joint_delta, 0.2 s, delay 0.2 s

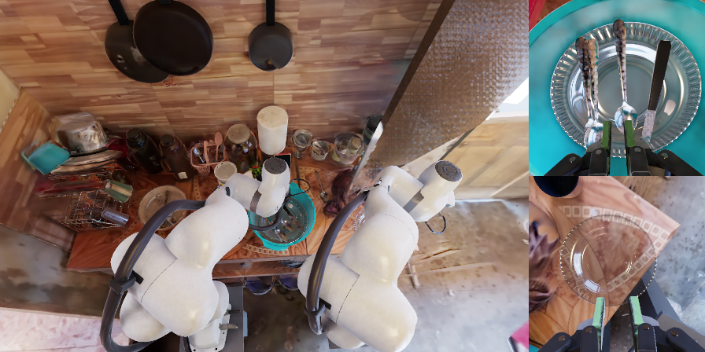R joints -61 -41 25 -162 19 127 6, 272 -490 231, 5 -7 -100, -83 -56 0, 29. L joints -2 -11 -40 -145 -13 136 -67, 332 -20 171, -3 -3 -100, 60 -80 1, 17. Camera -91 28 1210, 49 0 -87, -5 -100 -2

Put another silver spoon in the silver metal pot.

R500500500500500500500501 L505512476521538493421501
